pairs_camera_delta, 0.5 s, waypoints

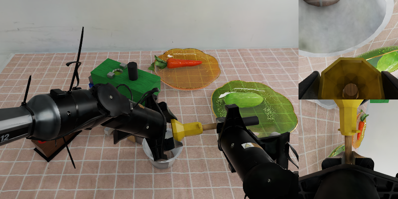R 171 58 499, 1 -30 95, -16 -94 -30, 13. L 57 75 501, 64 28 72, -13 -88 46, 56. Camera 529, -3 -70 -71

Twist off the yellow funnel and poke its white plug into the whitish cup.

R: position x=+30 y=-5 z=-2 rotation rx=-0.1 ry=-0.5 rz=+0.0 grip=-13 | L: position x=+2 y=+0 z=-1 rotation rx=+0.0 ry=+0.3 rz=+0.2 grip=-41
